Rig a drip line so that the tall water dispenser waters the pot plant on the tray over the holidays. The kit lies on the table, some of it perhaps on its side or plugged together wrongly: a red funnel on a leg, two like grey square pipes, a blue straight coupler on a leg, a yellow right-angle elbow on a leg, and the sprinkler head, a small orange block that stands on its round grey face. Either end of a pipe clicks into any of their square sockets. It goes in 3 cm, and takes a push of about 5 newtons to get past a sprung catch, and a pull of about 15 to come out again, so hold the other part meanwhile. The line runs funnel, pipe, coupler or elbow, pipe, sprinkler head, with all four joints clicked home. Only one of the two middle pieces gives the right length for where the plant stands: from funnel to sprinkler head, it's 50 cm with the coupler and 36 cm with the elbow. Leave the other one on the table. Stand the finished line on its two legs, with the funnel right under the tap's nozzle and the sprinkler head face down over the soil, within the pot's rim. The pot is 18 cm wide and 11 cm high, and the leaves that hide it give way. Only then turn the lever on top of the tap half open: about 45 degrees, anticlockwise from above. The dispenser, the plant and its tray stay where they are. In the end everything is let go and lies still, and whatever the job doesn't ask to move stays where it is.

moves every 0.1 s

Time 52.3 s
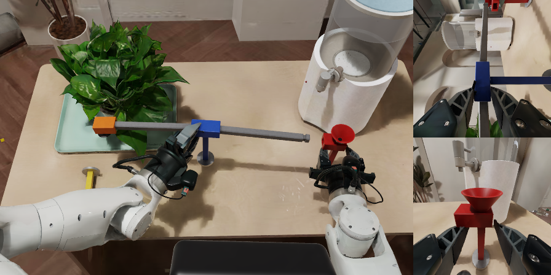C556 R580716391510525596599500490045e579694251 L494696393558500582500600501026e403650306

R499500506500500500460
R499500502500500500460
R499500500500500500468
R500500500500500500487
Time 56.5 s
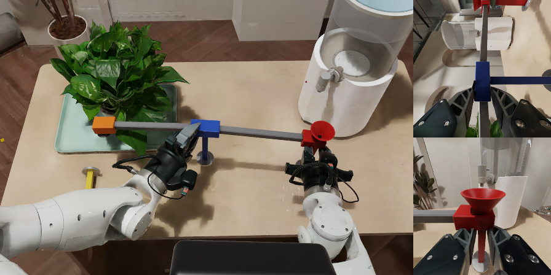C556 R563706388510523597599505488014e571696249 L493696394558500582499600501026e403650306

R488500501
R491500500
R495501500
R498501500
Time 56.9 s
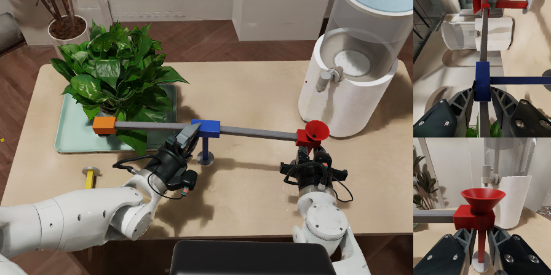C556 R561706388510523597599505489014e570696249 L494696393558500582499600501026e403650306

R498500500
R498500500
R498501500
R498500500
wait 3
R498500500499499500531
R499500500499499500530
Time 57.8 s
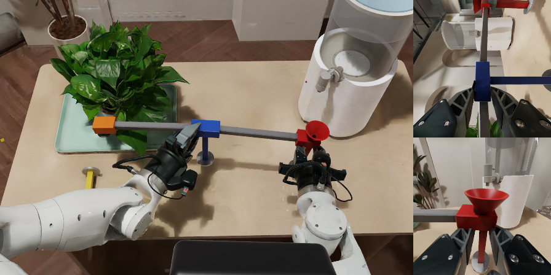C556 R559706388508524597599505490029e570696250 L494696394558500582499600501026e403650306

R501499500500500500523
R503501500500501500506
R503501500
R503502500
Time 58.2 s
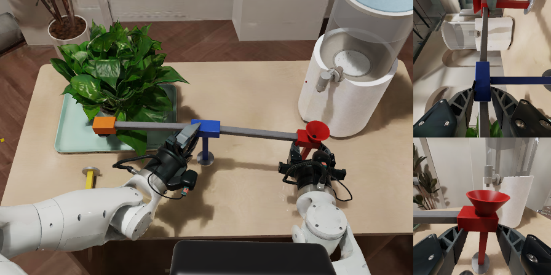C556 R559706388509524597599505490043e570696250 L494696394558500582499600501026e403650306

R502502500
hold
hold
R500498492 L498500504499498499490
R499496484 L496500508498497499490
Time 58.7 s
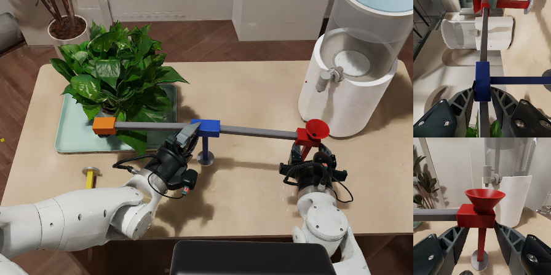C556 R560706386509524597599505489043e569696249 L493696394557500582500600500026e404650307

R495487485500503498500 L493500520499496499490
R493478490500506497500 L489501531499496499490
R488470504502506498500 L490500531
R490467516502507499500 L492499526
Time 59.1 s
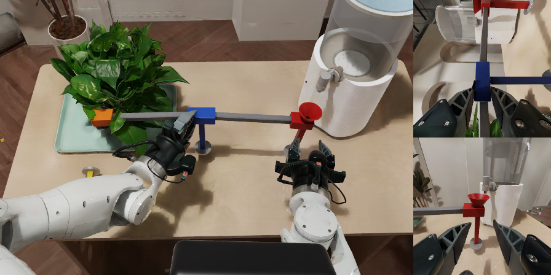C556 R558698385519524595598501481043e565696249 L491697404554501584502600498026e406651309

R490464521502507499500 L494500524500500500490
R492475514502504500500 L496500516
R494477514502503500500 L496500517501501500490
R497474518501505499500 L498501520501502500490
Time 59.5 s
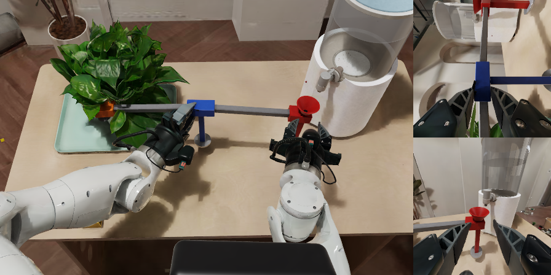C556 R557688391526523594596499473043e558698259 L491698411556501583502600498026e409651312

R494468521502505500500 L496499524502502501490
R495476515502503501500 L496499517
R497481512502503501500 L497500513501501501490e505505502
R499484511501503500500 L499501511501502501490e505506502
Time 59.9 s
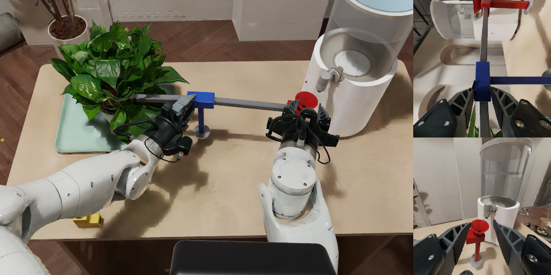C556 R556680397532522592595500468043e553698269 L491697417559500581501600500026e412653314

R499484511501503501500 L498501511
R500486509 L498501510500501500490
R500488508501502501500 L499501507
R500491506 L498500507501501500490
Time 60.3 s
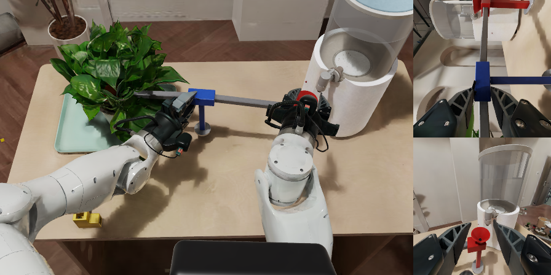C556 R556675400534521592594502465043e549697274 L491698420561499579501600500026e414654316

R500492505 L498499506
R501493505500502500500 L498499506501501501490
R500492505 L499499506
R499492505501501500500 L498499506
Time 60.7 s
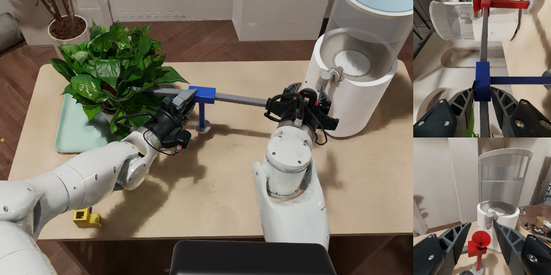C556 R556672402536521591593502463043e548696277 L491698421562499578501600501026e415654317

R500495503 L498500503
R500498501 L498500502
L498500502
L498500502
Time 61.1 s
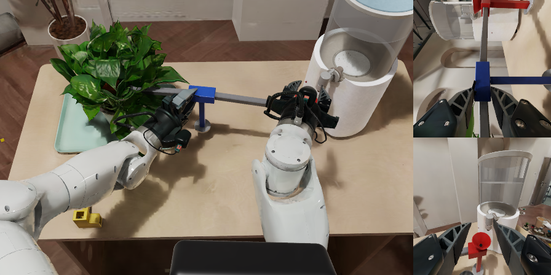C556 R556672402536521591593502463043e548696278 L491698422562499578501600501026e416654317

L498500502
hold
hold
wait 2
L510506505500501500490
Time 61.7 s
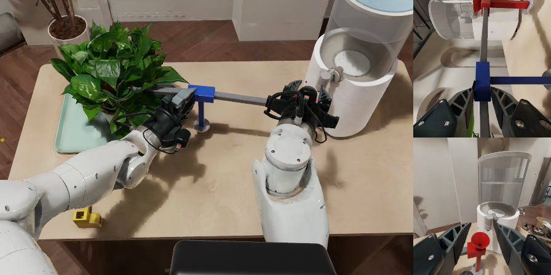C556 R556671402536521591593502463043e547696278 L491698422562499578500600501026e416654317

L519512510
L525512512500502500490
L523507514
L513503510
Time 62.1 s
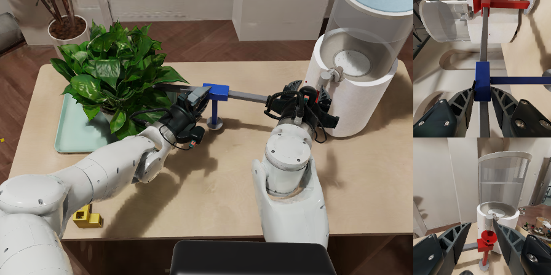C556 R556671402536521591593502463043e547696278 L501702427564499577500600501026e426658322

L511504507
L511507507
L511504505
L504506502
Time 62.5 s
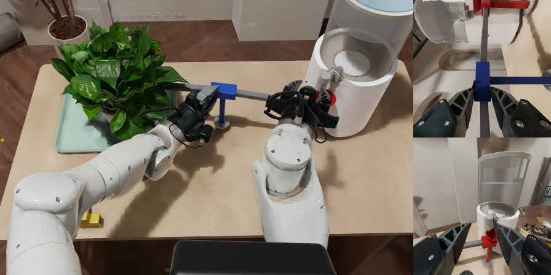C556 R556671402536521591593502463043e547696278 L505704429564499577500600501026e431660323

L498509501
L497509501
L496507501
L495507501
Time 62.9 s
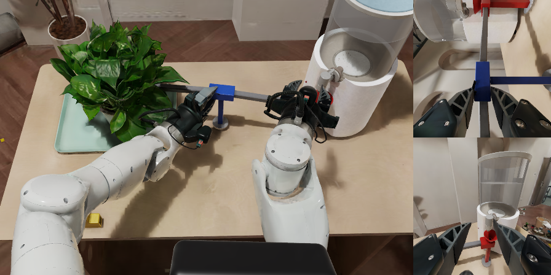C556 R556671402536521591593502463043e547696278 L504706430564499577501600501026e433661323

L494508501
L495508501
L495508500
L497506499
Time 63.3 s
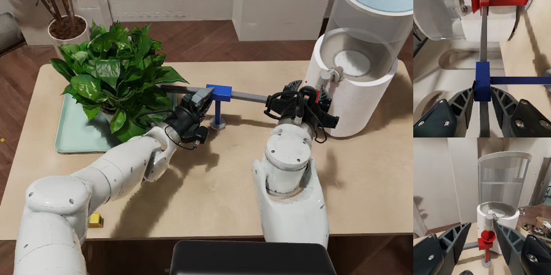C556 R556671402536521591593502463043e547696278 L502708431564499577501600501026e434662323

L499504499
L500503499
L500503498
L500503498
L500503498
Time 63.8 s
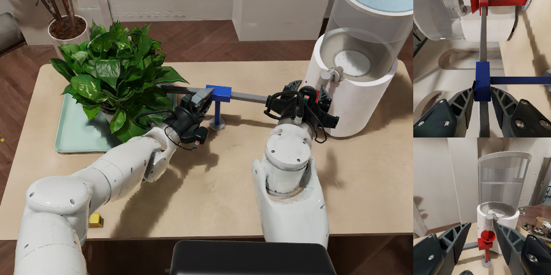C556 R556671402536521591593502463043e547696278 L502708431564499577501600501026e435662323

L500502499
hold
hold
L500501500500501500540
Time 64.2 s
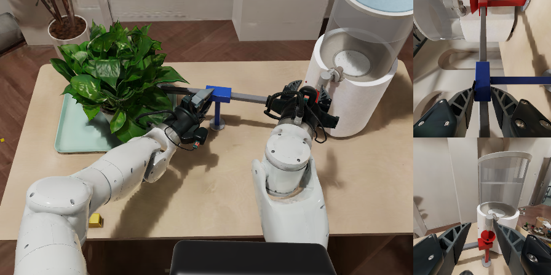C556 R556671402536521591593502463043e547696278 L502708430564499577501600501029e435662323

L500501500500501500540
L499501500500500500535
L500501500499500500515
hold
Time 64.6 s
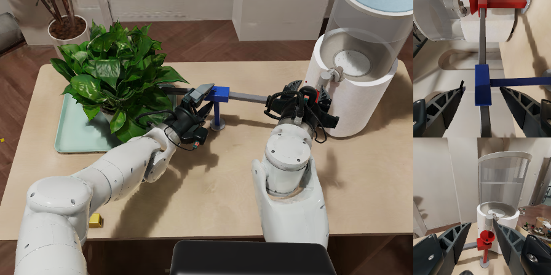C556 R556671402536521591593502463043e547696278 L502708430564499577501600501067e434662323

hold
hold
hold
R505506505501508500512 L492500491
R508511508501515499512 L486500483
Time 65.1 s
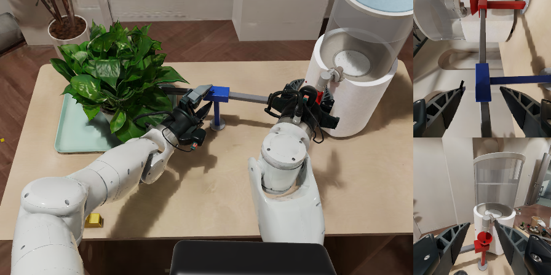C556 R558672403544519588589502455050e545695279 L500708429564499577501600501067e432662322

R502512508500510499507 L489501485
R501509509500506499500 L496500486
R506509509500507499500 L497499486
R506509508500506500500 L495500487
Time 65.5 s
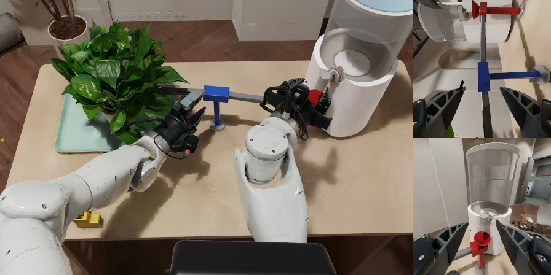C556 R560676406554518582583501445054e541693283 L496708424564499577500600501067e425660320

R505507507500505500500e504497510 L497500489
R505506505500504499500e506498510 L498500491
R504504506500503498500 L498500492
R504505505500503499500 L498500492
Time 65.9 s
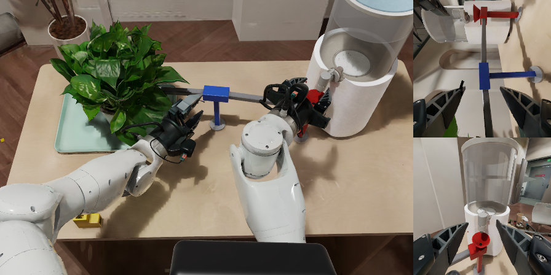C556 R562678408559517579580501440054e542692287 L495708421564499577501600501067e422659318

R504505505500503500500 L498500491
R504505504500503500500 L499501492
R502503502 L500501495
R501502501e505500503 L501501498
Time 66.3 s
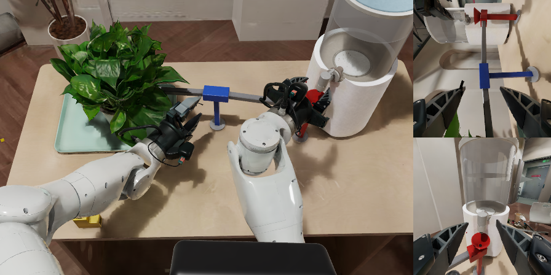C556 R562680409561517577578501438054e541691288 L494708419564499577501600500067e420659317

Re505500503
hold
hold
hold
R506502508
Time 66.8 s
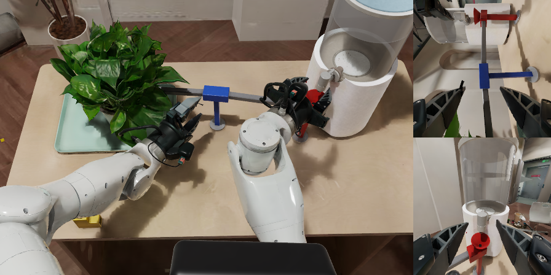C556 R563680410561517577578501438054e543691289 L494708419564499577501600501067e420659317

R511503515
R512502514
R509502512
R508502510
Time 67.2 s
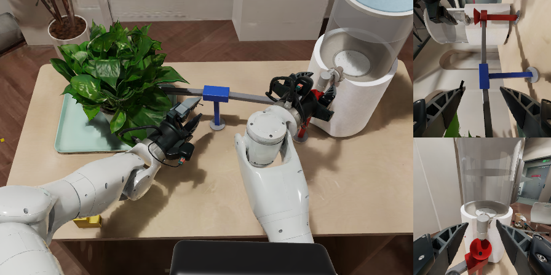C556 R567681415561517577578501438054e544690293 L494708419564499577501600500067e420659317

R507502509
R506501507
R504501505
R504501505
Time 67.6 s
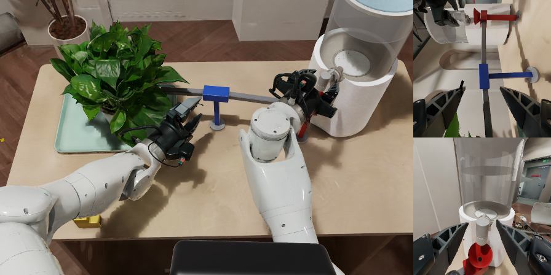C556 R569681417561517577578501438054e546689295 L494708419564499577501600500067e420659317

R504502506
R504501505
R503500502500500500463
R501500501500500500463
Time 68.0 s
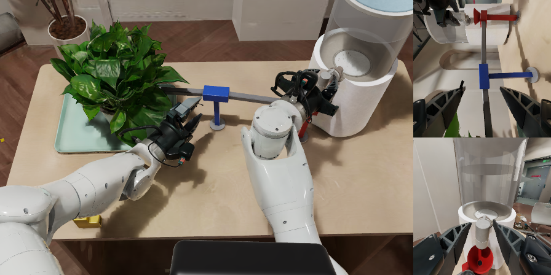C556 R570681419562516577578500438033e546689296 L494708419564499577501600501067e420659317

R500500500500500500475
R500500501500499500493
R500500501500499500493
R500500501500499500493
R499500501500495500490
R499500501500491500490
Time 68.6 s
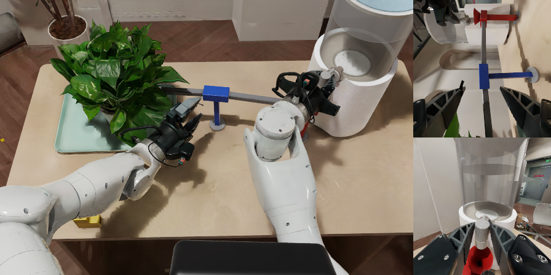C556 R570681419558517580581500441025e548690294 L494708419564499577501600501067e420659317

R498500500500486500490
R498501500500483500490
R498500499500482500490
R498500499500482500490
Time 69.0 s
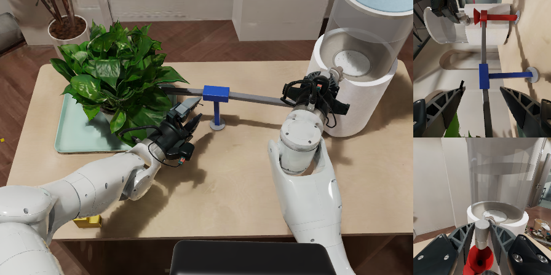C556 R569682419538517591592501462025e559693288 L494708419564499577501600501067e420659317

R499500499500482500490
R499500499500482499490
R499500498500482499490
R499500498500482499490
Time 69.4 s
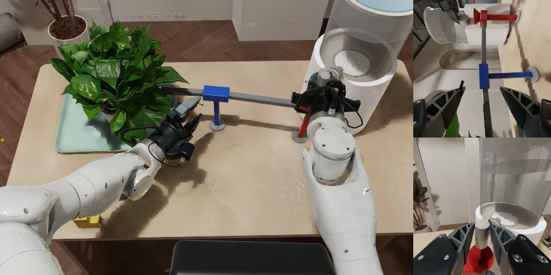C556 R568681419512517598599501487024e572693283 L494708419564499577501600501067e420659317

R499500498500484499490
R499500498500485499490
R499500498500487500490
R500500499500489500490
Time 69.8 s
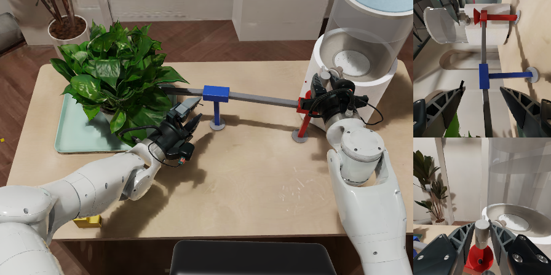C556 R568681419492517598600501508024e582691281 L494708419564499577501600501067e420659317

R500500499500494500490
hold
hold
hold
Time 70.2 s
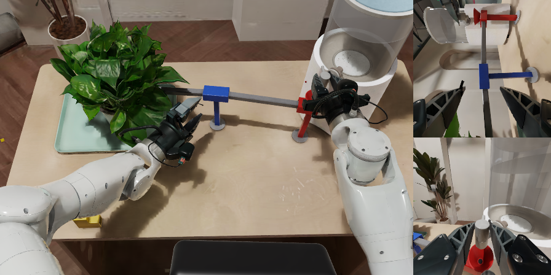C556 R568681419489517598599501511024e584690281 L494708419564499577501600501067e420659317

R500500499500500500531
R500500499500500500531
R500500499500500500522
R500500499500500500505
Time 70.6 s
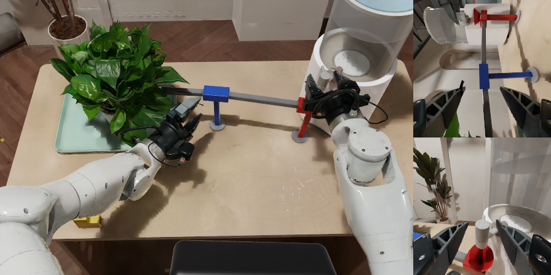C556 R568681419489517598599501511054e584690280 L494708419564499577501600501067e420659317

hold
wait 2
R502498488
R504496476
R505493471
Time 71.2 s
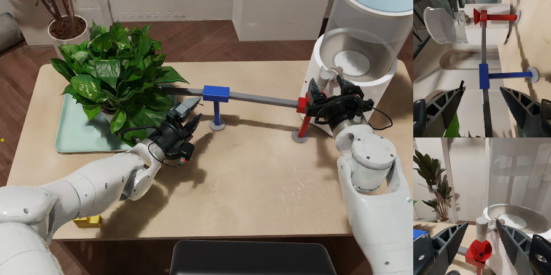C556 R568680413489516598599501511054e585690276 L494708419564499577501600501067e420659317

R504491473
R503490478
R503492483
R502496490
